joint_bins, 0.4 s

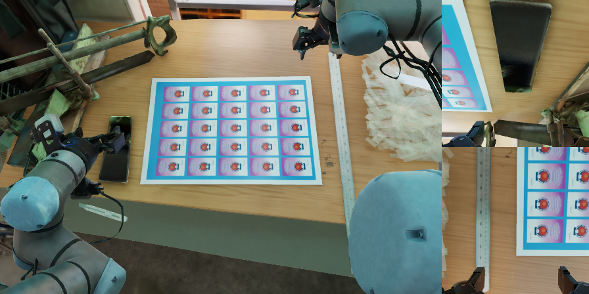R joints 93 -53 70 -113 -90 -1, 748 -150 128, 10 1 -100, -10 100 0, 88. L joints 66 -88 153 -200 -67 -20, 483 377 130, 75 10 -65, -12 99 1, 88. Camera 196 6 802, 37 10 -92, 12 -99 -6

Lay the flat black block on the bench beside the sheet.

128 128 128 128 128 128 255 128 129 128 127 128 128 255
